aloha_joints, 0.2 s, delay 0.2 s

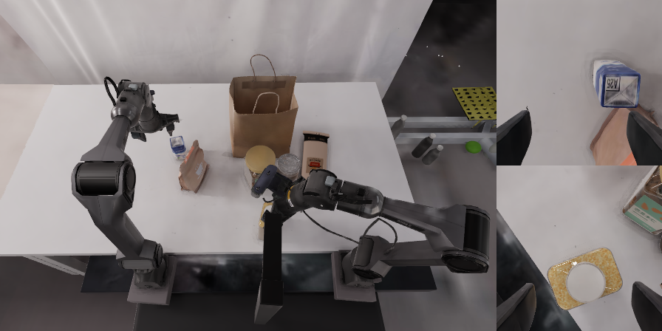R joints 72 67 -54 -3 59 11, 110 -49 193, 21 33 -92, 83 -56 -1, 72. L joints -3 96 -80 1 67 -18, 364 300 170, 18 5 -98, 28 -96 0, 71. Camera -183 14 900, 51 0 -86, 0 -100 0
[-0.053, 1.674, -1.398, 0.023, 1.174, -0.319, 0.68, 1.259, 1.178, -0.938, -0.054, 1.024, 0.187, 0.69]

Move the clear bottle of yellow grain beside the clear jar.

[-0.053, 1.674, -1.398, 0.023, 1.174, -0.319, 0.69, 1.264, 1.174, -0.936, -0.066, 1.039, 0.196, 0.69]
